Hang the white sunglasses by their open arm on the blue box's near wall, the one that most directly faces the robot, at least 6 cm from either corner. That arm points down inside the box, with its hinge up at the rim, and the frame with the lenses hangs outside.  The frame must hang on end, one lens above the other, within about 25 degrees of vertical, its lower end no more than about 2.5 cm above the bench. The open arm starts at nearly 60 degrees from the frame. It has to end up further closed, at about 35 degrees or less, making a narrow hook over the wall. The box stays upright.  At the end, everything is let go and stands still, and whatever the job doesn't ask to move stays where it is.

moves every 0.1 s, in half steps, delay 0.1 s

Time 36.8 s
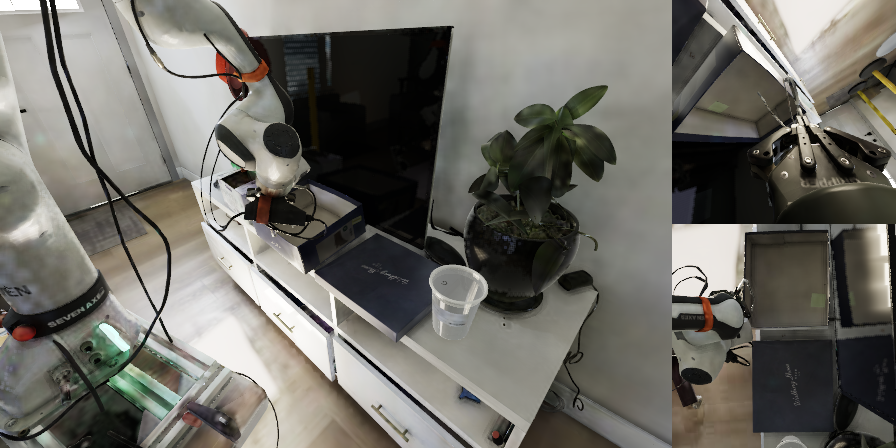C533 R444608444467572561406470484004e411463370

R494496492
R495498496
R496498499
R494498500
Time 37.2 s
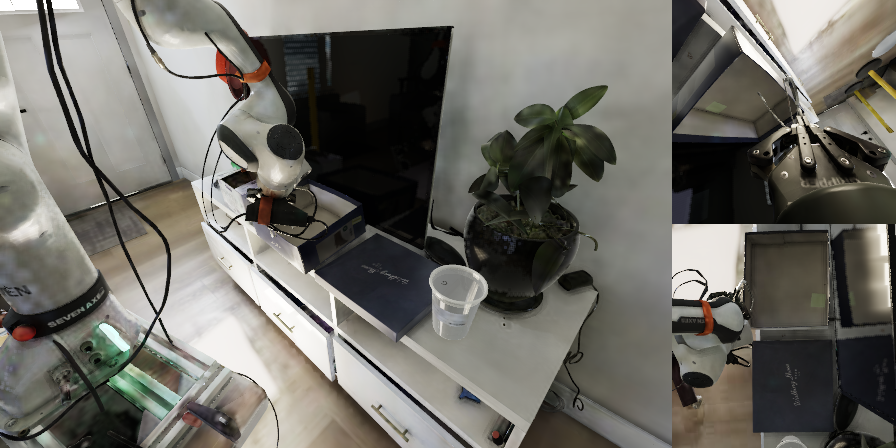C533 R444608443465572561407469483004e411463370

R494498500
R494498500
R494498500
R494498500
R496498502
R496498502
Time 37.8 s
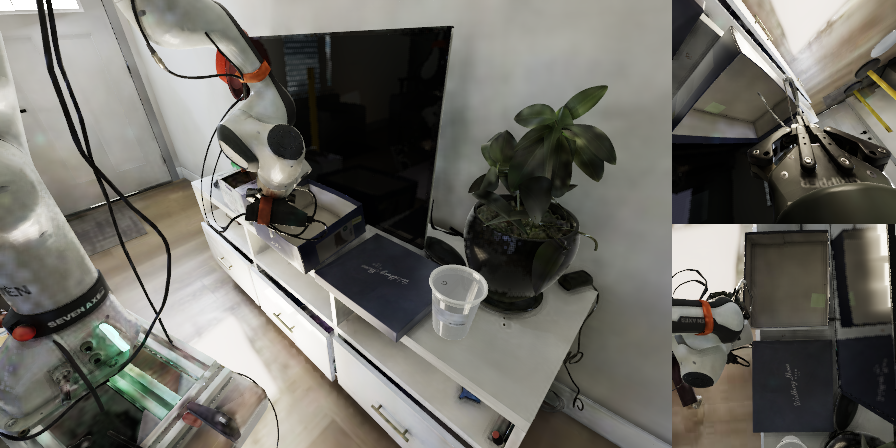C533 R443608443464571560407468483004e411463370

hold
R497510503
R496520505
R495540506500502500495
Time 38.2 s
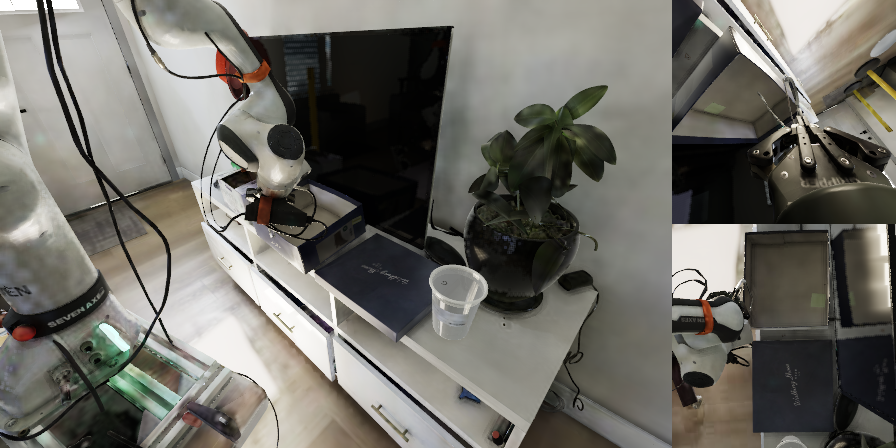C533 R443608443464571560407468483004e412463370

R495558509
R497570510503504497495
R497578510
R498582509502502494495
